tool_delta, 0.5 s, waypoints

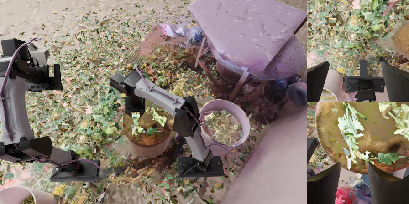R -74 782 385, 2 99 12, 100 -2 -3, 44. L -422 617 422, -3 87 49, 100 1 6, 87. Camera 1218, 1 86 50, 100 -2 0

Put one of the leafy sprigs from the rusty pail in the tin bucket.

R493488573503496498500 L500500500500500500500
